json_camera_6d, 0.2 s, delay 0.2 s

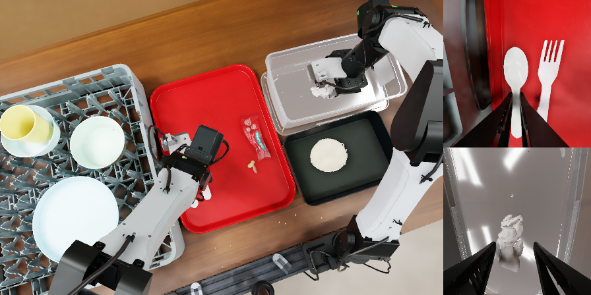R 291 -167 771, -19 28 94, -21 -95 24, 59. L -95 68 734, -21 6 98, 93 -30 22, 13. Camera 751, -1 -22 -97
{"right": {"position": [0.291, -0.167, 0.771], "rotation": [-0.958, 0.157, -0.241, -0.214, -0.948, 0.235], "gripper": 0.059}, "left": {"position": [-0.095, 0.068, 0.734], "rotation": [-0.304, -0.953, -0.005, 0.929, -0.298, 0.219], "gripper": 0.013}}

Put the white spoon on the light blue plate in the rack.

{"right": {"position": [0.289, -0.172, 0.754], "rotation": [-0.962, 0.132, -0.239, -0.187, -0.956, 0.225], "gripper": 0.060}, "left": {"position": [-0.093, 0.065, 0.734], "rotation": [-0.306, -0.952, -0.012, 0.930, -0.301, 0.213], "gripper": 0.000}}
